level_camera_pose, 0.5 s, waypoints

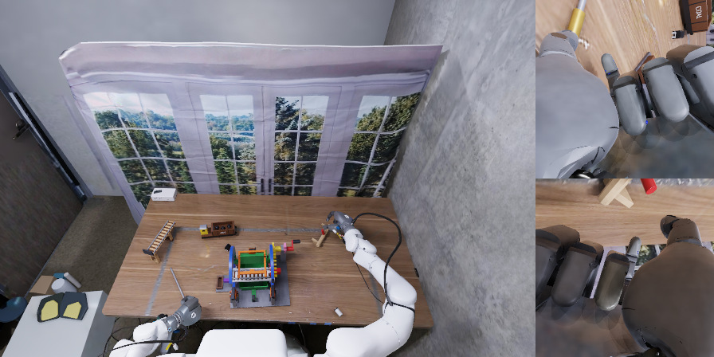R 287 1198 848, -37 90 23, -53 0 -85, 31, tips -73 -141 227, -71 -180 228, -35 -148 128, -15 -150 123, 1 -156 117. L -362 1258 459, -43 63 65, 83 -1 55, 34, tips -59 149 220, -58 191 221, -27 155 120, -5 155 118, 13 161 109. Camera 1312, -1 71 70, 100 1 0
R572800462463590523447500415031t500500500i500500500m500500500r500500500l500500500 L409815365457563565583499555034t500500500i500500500m500500500r500500500l500500500

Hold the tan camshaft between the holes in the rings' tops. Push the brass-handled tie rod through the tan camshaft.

R573804460463590522447499415033i500501500 L409815365457563565583500555036i500499500
